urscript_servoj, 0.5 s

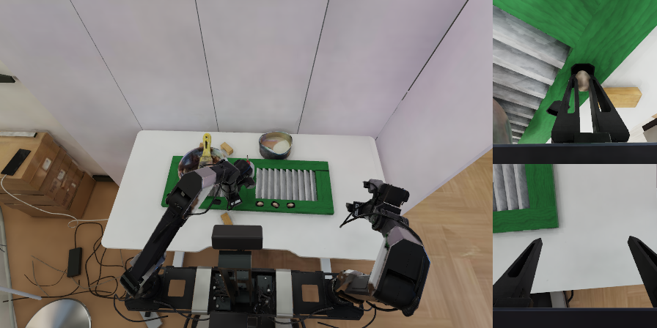R joints -23 83 -36 11 10 -14, 258 -411 185, 57 -6 -82, -10 -100 0, 96. L joints -39 145 -105 50 -1 22, 331 59 39, 0 0 -100, -88 -48 0, 14. Camera -117 -37 1054, 53 3 -85, 3 -100 -2
servoj([-0.3970, 1.4484, -0.6279, 0.1857, 0.1661, -0.2513]) # right
rq_move(3) # right
servoj([-0.6777, 2.5258, -1.8330, 0.8643, -0.0149, 0.3788]) # left
rq_move(219) # left

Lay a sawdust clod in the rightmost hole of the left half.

rq_move(0) # right
servoj([-0.6777, 2.5282, -1.8330, 0.8643, -0.0164, 0.3818]) # left
rq_move(182) # left
